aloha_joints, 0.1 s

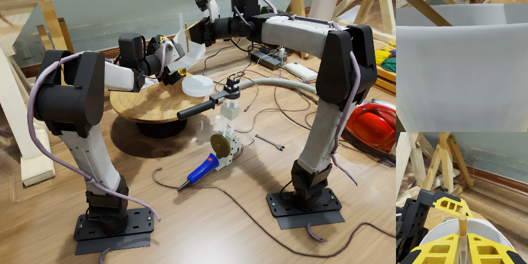R joints 23 93 86 -8 -36 -11, 411 17 350, 49 84 -22, 87 -50 3, 5. L joints -14 89 54 28 34 49, 429 64 263, 68 -73 -10, -57 -43 -71, 92. Camera -339 86 615, 74 -10 -67, -13 -99 0
[-0.240, 1.557, 0.946, 0.487, 0.587, 0.849, 0.98, 0.398, 1.622, 1.495, -0.148, -0.626, -0.200, 0.05]

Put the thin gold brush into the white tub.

[-0.240, 1.557, 0.946, 0.487, 0.587, 0.849, 0.93, 0.402, 1.645, 1.460, -0.132, -0.617, -0.182, 0.19]
